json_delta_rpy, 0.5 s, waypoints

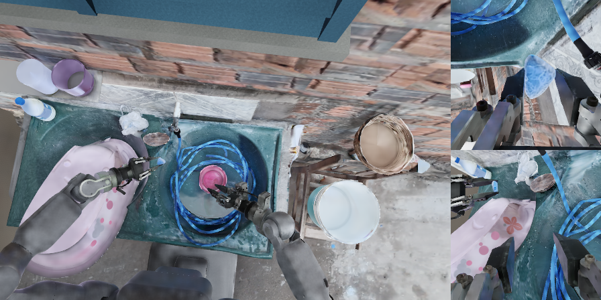R 426 -108 243, 33 80 -50, 45 -60 -66, 41. L 507 125 205, 45 -66 -60, 89 39 23, 29. Camera 418 -153 1349, 14 1 -99, 12 -99 0

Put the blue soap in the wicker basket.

{"right": {"position": {"x": 0.7, "y": -1.0, "z": 0.6}, "rotation": {"roll": -0.2, "pitch": -0.5, "yaw": -0.4}, "grip": 0.45}, "left": {"position": {"x": -24.1, "y": -73.4, "z": 2.9}, "rotation": {"roll": -3.1, "pitch": -7.1, "yaw": -7.9}, "grip": 0.00}}
